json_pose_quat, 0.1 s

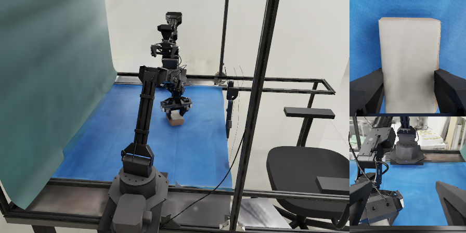R -1 -178 294, 0 100 -4, 100 0 3, 73. L -76 -32 30, 8 -18 -98, -92 -40 -1, 45. Camera -200 1171 775, 9 -85 -52, -99 -10 0
{"right": {"position": [-0.001, -0.178, 0.294], "rotation": [0.484, -0.502, -0.516, -0.497], "gripper": 0.073}, "left": {"position": [-0.076, -0.032, 0.030], "rotation": [0.051, 0.831, -0.547, 0.084], "gripper": 0.045}}

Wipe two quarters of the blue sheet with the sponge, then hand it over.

{"right": {"rotation": [0.485, -0.501, -0.516, -0.497]}, "left": {"position": [-0.042, -0.005, 0.056], "rotation": [0.056, 0.817, -0.568, 0.085], "gripper": 0.025}}
